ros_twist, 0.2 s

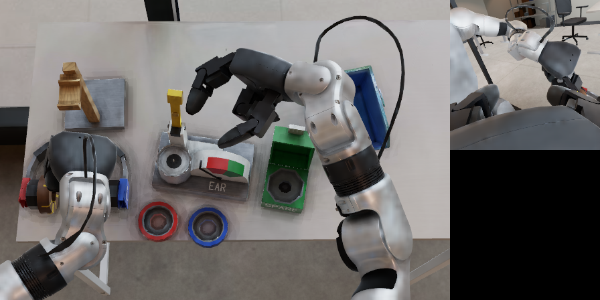R 347 14 276, -62 76 -20, 78 58 -21, 54, tips -27 54 130, -29 117 127, -56 47 56. L 308 190 140, -14 25 -96, 97 -17 -18, 43, tips 13 51 126, 11 101 131, 44 34 51. Camera 39 1 1029, 34 -1 -94, -3 -100 0

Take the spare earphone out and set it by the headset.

right_twist: {linear: {x: 0.000, y: 0.000, z: 0.000}, angular: {x: 0.00, y: 0.00, z: 0.00}}
right_gripper: {position: 0.060}
right_thumb: {thumb_x: 0.000, thumb_y: 0.000, thumb_z: 0.000}
right_index: {index_x: 0.000, index_y: 0.000, index_z: 0.000}
right_middle: {middle_x: 0.000, middle_y: 0.000, middle_z: 0.000}
left_twist: {linear: {x: 0.054, y: 0.109, z: -0.009}, angular: {x: 0.14, y: -0.04, z: 0.45}}
left_gripper: {position: 0.024}
left_thumb: {thumb_x: 0.000, thumb_y: 0.000, thumb_z: 0.000}
left_index: {index_x: 0.000, index_y: 0.000, index_z: 0.000}
left_middle: {middle_x: 0.000, middle_y: 0.000, middle_z: 0.000}
